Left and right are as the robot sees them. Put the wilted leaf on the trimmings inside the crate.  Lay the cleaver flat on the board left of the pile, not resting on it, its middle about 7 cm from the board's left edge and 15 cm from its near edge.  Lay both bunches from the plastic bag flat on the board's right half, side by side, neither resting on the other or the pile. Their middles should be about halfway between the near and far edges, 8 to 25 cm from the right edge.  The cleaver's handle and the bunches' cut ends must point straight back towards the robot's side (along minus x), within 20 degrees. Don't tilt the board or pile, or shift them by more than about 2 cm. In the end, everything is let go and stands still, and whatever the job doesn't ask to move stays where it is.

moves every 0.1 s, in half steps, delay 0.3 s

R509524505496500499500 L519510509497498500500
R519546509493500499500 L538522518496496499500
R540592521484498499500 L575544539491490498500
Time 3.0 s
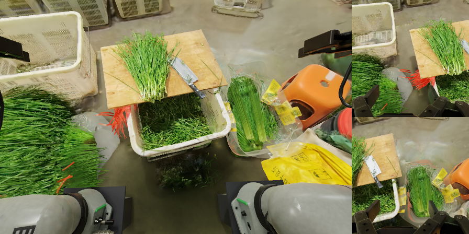C566 R589577328497588548600502502088e574529177 L406576322498588548600499506087e430530172

R559628530477498498500 L610562558488486495500
R576656535473498497500 L636578574484484494500
R584668539469498496500 L645588582481482494500
R587672542469498496495 L649590586480482492500
R588672543467498494495 L649586589478482491500
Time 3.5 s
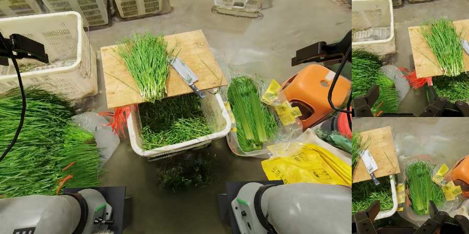C566 R592589330497590543600503502088e575523184 L416582325496589545599498511087e431526176

R588670543467496494494 L652580592478482488500
R588668546467496494500 L655580594478482488500
R585668549467496494500 L657580596478480488500
R580670552466496496500 L652582597478480488500
R571674552467496497500 L648582599480480489500
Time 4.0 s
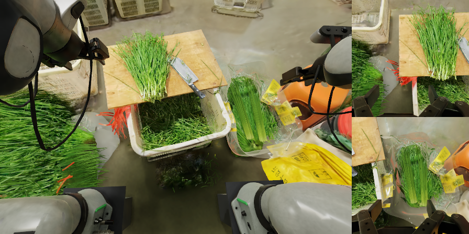C566 R605620335497597526600502502082e580506215 L441599337493594534597499523087e433510199

R566678550467496497500 L643582602481480491500
R556684546474496495500 L646582602481480491500
R547686541481496496500 L648584602481480491500
R531680534489496498500 L651586602480480489500
R519670526494498497500 L651588599477478490500
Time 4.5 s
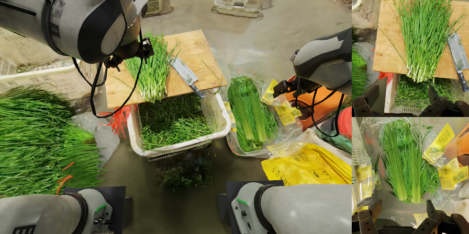C566 R619655341499600505600501503082e585506262 L471616351494598521593498537087e435503237

R512632519 L648590596477478490500
R508598515 L651592593476478491500
R505552513 L645600591479478494500
R505516513 L641606589479480497500
R503496511 L624610584484486499500
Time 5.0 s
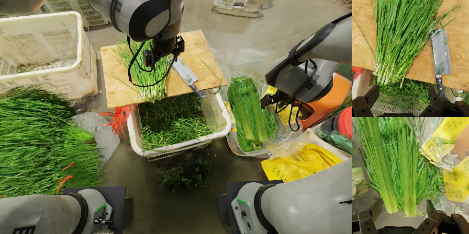C566 R622683344501600499600499504082e587521291 L495630364498599511588497547087e434511271

R502488510 L609612579492490500500
R500488508 L580594566497494503500
R499490504 L556574552
R500490503 L530538538
R499490501 L512508528
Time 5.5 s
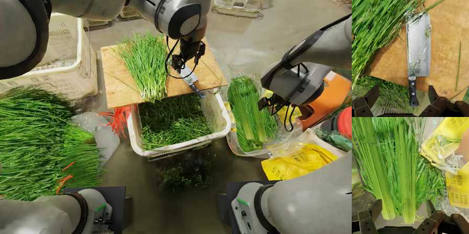C566 R622689345502600499600498504082e589526296 L518650376501600500583499555087e443532296

R499492499 L501490523
R496494499 L498484517503498506500
R496496496 L498488514503500506500
R495498493 L499490510
R497500492 L499494507
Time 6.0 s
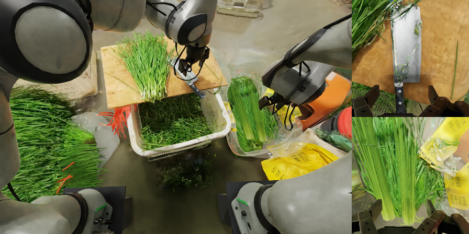C566 R623688346501600500600499504082e589525296 L524659380502600499583499556087e448542302

R497500492 L502496504
R497500494
hold
hold
hold
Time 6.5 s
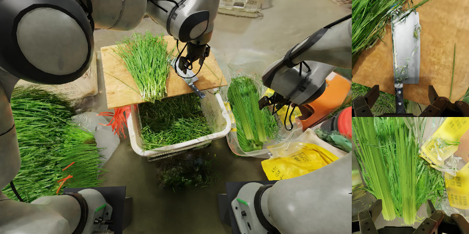C566 R622688345501600500600499504082e589525296 L523657381500600500583500556087e448542301

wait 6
R502522504504498501500 L501520501
R500544508507498501500 L500542503500498500500
R505584515513498501500 L500570506
R512622519517498499500 L502590510
R514638521517498499500 L505586513501496496500
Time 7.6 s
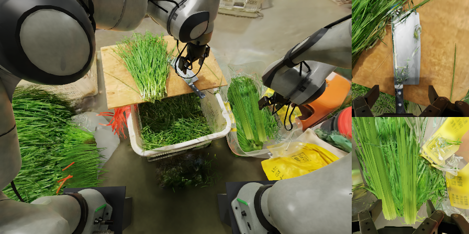C566 R621688345500600501600500504082e591526296 L523658381499600500583501556087e449543302

R514640524518500501500 L508574512
R514618526513502501500 L508552512
R510592528510502501500 L506536511
R507570528507500501500 L506516511
R503554530506500500500 L506506508
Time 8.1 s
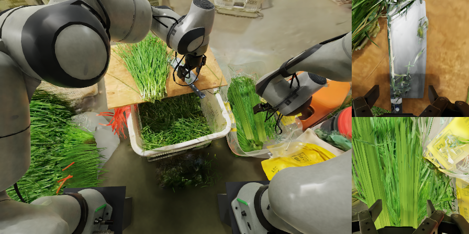C566 R622703346499600510600500507082e603536301 L522673381499600498582502557087e451550305

R501538525 L506498508
R501528520 L505496507
R502522515 L505498507
R502520513 L503498506
R500520511 L502500504
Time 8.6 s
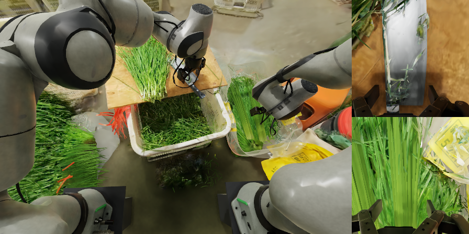C566 R622713348498599512600501506082e610546304 L522676382499600498582502558087e451553306

R502520510
R500520508
R500516506
R500510503
R501504501 L498498496
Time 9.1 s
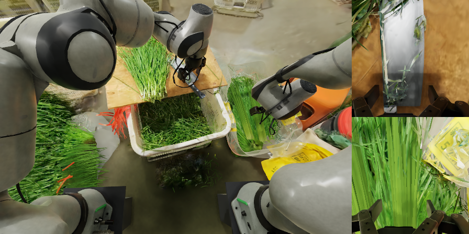C566 R623713349499599513600501506082e611548304 L523676383500600500582500558087e452553306

L498498496
R500494500 L498498496
R497494500 L498498496
R497494500 L498498496
R499494499 L498498496
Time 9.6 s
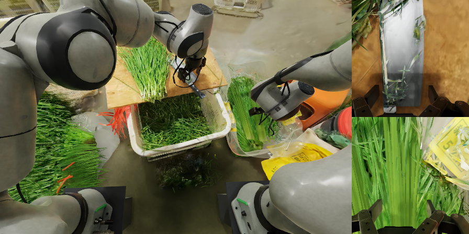C566 R623716350499599514600500507082e612550305 L523676383500600500581500558087e452553306

R499494499 L497498497
R499494499 L497498497
R500494497 L497498497
R500494497
R500494497500500500460 L499498499500500500460
R498496496500500500460 L499498499500500500460
R498496496500500500460 L499496499500500500460
R497498494499500499460 L499498499500500500460
